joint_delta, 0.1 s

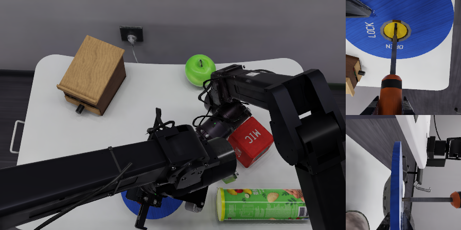R joints 25 142 94 -82 -65 139, 249 -19 103, -64 71 -29, -14 27 95, 9. L joints -64 110 89 -78 -25 36, 211 46 185, 27 31 -91, -95 26 -19, 20. Camera 7 0 865, 43 -2 -90, 0 -100 2

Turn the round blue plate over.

R499501502498501497491 L494479472527485540480
